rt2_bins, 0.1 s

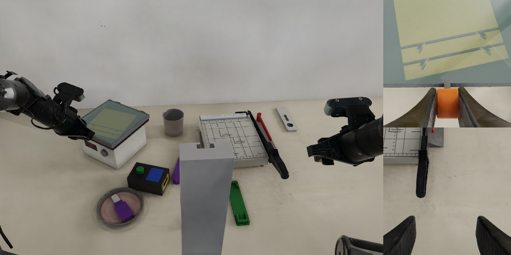R 214 -323 158, 58 1 -81, 1 -100 -1, 56. L 416 255 92, 43 -32 -84, -59 -81 0, 18. Camera -227 20 603, 78 -7 -62, -9 -100 0

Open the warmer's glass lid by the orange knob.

0 128 128 128 128 128 128 111 129 127 134 127 127 128 224
